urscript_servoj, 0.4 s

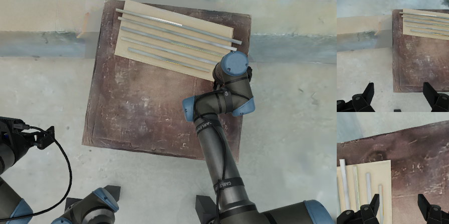R joints -70 -112 -91 -62 89 120, 651 -216 160, 7 -1 -100, -98 18 -7, 71. L joints -47 -54 -111 -86 71 41, 376 357 422, 47 -3 -88, -2 -100 3, 88. Camera 366 -53 1231, 12 2 -99, 11 -99 -1
servoj([-1.2163, -1.9608, -1.5891, -1.0742, 1.5472, 2.0959]) # right
rq_move(49) # right
servoj([-0.8178, -0.9434, -1.9306, -1.5002, 1.2455, 0.7100]) # left
rq_move(0) # left

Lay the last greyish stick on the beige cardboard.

servoj([-1.2716, -1.7471, -1.7928, -1.1392, 1.5858, 2.0427]) # right
rq_move(1) # right
